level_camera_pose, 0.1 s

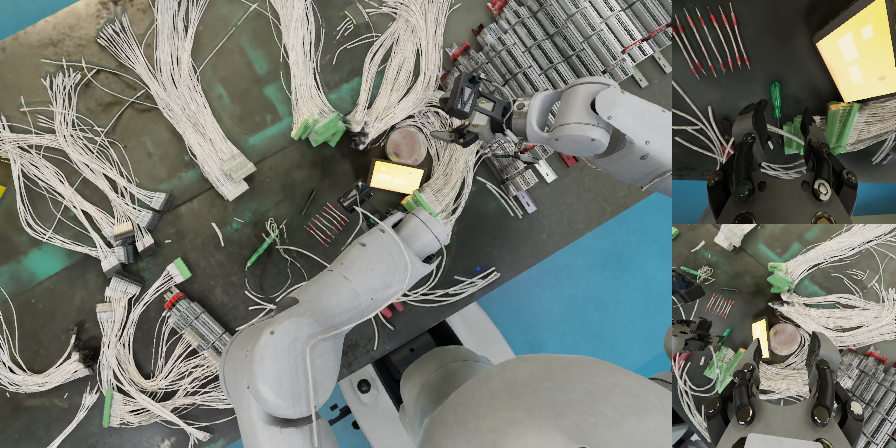R 201 690 273, -73 64 24, 31 0 95, 60. L 101 846 88, -11 96 25, 75 -8 66, 40. Camera 921, 0 100 9, 100 0 0
R550672318427564524531500595060 L525712272489596525575492566040

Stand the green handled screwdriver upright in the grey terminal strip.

L522712272485596524575495566040
